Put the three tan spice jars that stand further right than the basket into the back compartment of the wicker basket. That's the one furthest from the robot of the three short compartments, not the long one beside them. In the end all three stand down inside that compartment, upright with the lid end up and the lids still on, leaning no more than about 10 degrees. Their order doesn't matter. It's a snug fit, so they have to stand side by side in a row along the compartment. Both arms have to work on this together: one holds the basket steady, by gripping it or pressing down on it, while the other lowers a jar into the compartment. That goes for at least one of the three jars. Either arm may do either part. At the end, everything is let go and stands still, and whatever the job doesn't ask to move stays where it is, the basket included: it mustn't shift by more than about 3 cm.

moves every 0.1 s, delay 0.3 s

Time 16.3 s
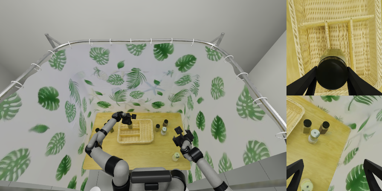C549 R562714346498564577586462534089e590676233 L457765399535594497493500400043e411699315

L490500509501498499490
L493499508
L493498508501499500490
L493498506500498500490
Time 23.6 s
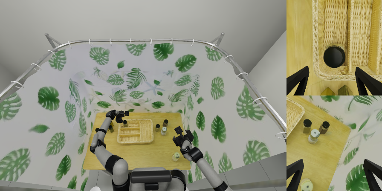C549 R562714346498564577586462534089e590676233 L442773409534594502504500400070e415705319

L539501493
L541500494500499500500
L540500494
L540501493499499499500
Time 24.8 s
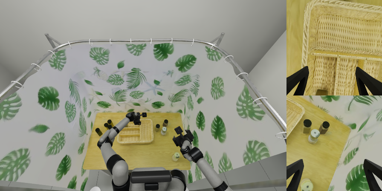C549 R562714346498564577586462534089e590676233 L486773404534594505513500401070e427708327

L541502492500499500500
L539502492
L537503492500498500500
L537504492
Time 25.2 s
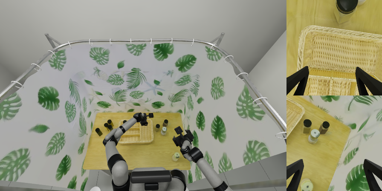C549 R562714346498564577586462534089e590676233 L503772401535594505514500401070e435710331

L536504493499499500500
L531504493
L524504493500499501500
L519504494
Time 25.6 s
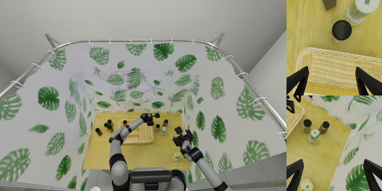C549 R562714346498564577586462534089e590676233 L518772400535594506517501401070e445712333

L515505495
L512504496
L509504496499499501500
L508504496
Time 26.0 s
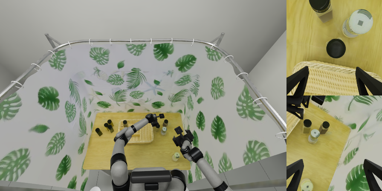C549 R562714346498564577586462534089e590676233 L526772399535594507518501402070e452713335

L506504497
L505503497
L505503497
L505504498
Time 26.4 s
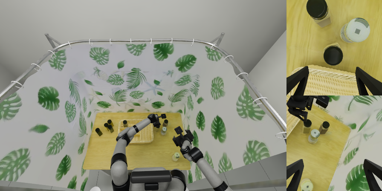C549 R562714346498564577586462534089e590676233 L530772399534594507519500402070e455713335

L505504498
L502503498
L500503498
L499503498
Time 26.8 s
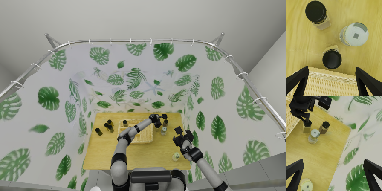C549 R562714346498564577586462534089e590676233 L532773398534594507519500402070e457713335

L499503498
L499503498
L499503498
L499503498
L499503498
L499502499
hold
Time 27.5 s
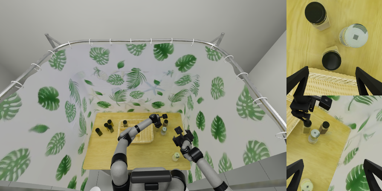C549 R562714346498564577586462534089e590676233 L532773398534594507519500402070e458713335

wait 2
L499504500
L499507501
L498512501
L496517502
L497523501
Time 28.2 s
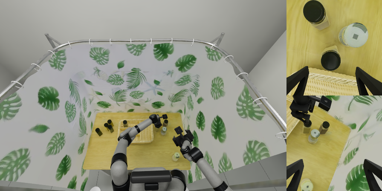C549 R562714346498564577586462534089e590676233 L532774398534594507519500402070e458714335

L497527502
L500527501
L502524500
L504517499
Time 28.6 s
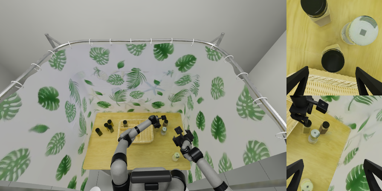C549 R562714346498564577586462534089e590676233 L530783399533594507520500402070e458717334

L504512499
L503505500500500499460
L502501500500500499460
L502499501501500499460
